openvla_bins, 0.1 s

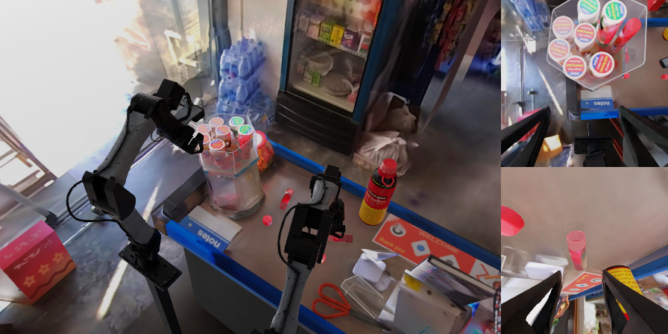R 292 200 1356, 41 63 66, 11 -76 65, 60. L -191 -77 1263, 30 33 90, 78 46 -43, 98. Camera 1198, 0 -68 -74

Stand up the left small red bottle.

128 128 128 127 128 128 155 128 128 128 128 128 128 255
